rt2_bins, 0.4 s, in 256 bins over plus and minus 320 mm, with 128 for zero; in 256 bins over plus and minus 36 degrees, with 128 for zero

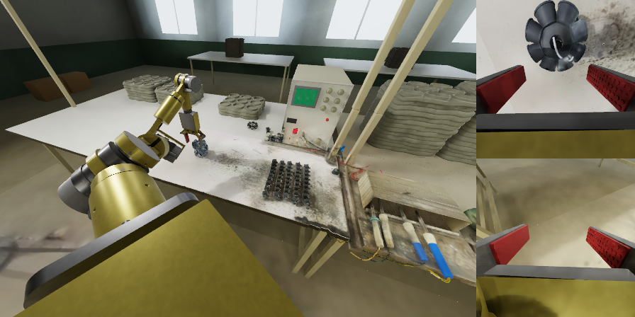R 575 -430 -282, 76 -1 -65, -2 -100 0, 83. L 347 808 100, 1 0 -100, 45 -89 0, 83. Base. Head 50 40. Camera 37 45 651, 49 58 -64, 77 -64 1

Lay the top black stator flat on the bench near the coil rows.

0 128 128 128 128 128 128 0 128 128 120 128 128 128 0 128 128 128 128 128
